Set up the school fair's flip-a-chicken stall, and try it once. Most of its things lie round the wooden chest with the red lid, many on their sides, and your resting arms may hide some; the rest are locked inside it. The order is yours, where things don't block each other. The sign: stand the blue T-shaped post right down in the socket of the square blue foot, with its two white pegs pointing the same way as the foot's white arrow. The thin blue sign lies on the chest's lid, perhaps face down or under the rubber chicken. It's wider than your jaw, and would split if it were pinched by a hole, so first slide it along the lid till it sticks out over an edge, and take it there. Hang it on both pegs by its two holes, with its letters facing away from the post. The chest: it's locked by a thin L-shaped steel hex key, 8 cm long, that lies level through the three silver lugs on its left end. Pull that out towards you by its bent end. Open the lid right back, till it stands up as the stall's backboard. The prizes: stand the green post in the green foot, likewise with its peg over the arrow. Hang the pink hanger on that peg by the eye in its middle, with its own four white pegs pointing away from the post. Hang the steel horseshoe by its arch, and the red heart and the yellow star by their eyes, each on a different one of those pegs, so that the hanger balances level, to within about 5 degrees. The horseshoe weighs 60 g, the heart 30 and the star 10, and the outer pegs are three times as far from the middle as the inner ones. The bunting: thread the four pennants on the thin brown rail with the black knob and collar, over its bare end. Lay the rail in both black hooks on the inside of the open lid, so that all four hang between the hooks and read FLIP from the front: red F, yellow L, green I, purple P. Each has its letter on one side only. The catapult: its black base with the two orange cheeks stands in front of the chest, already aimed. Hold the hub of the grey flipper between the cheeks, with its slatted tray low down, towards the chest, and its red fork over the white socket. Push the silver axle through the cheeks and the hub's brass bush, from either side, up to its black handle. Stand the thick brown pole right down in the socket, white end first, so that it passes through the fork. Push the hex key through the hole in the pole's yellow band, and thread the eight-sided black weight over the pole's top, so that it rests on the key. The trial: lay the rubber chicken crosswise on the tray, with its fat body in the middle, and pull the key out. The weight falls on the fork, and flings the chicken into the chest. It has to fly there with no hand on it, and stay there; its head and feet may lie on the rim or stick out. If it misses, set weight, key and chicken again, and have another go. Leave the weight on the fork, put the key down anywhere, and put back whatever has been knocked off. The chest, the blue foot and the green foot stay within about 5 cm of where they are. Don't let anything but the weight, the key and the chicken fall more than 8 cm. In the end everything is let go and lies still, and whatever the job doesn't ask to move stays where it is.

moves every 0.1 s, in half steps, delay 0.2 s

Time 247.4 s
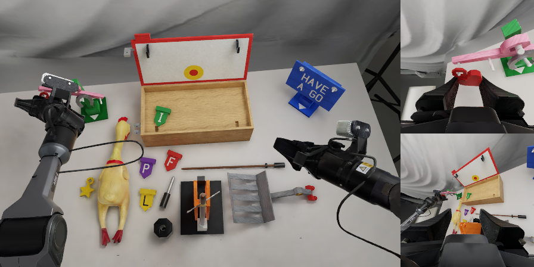C565 R543641312437545563570569520056 L394685361444560557576565506041

L493502513
L495500508
hold
hold
hold
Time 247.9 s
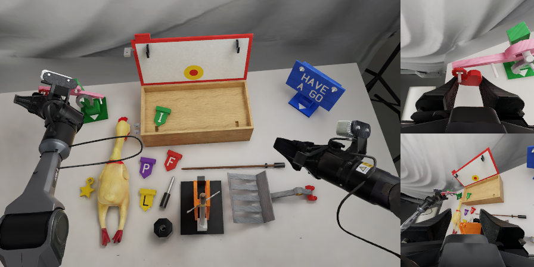C565 R543641312437545563570569520056 L393685363444561556576565506041

L498506502
L498514502502502500490
L498522504
L498526504502504500490
L498532502500508502490
L500534502500510502490
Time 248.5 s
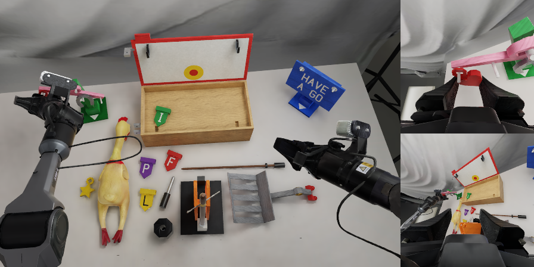C565 R543641312437545563570569520056 L392687363444561556576564507041

L502536502500510502490
L504536502500510500490
L506536503500512500490
L508536503500512500490
L510536503500512500490
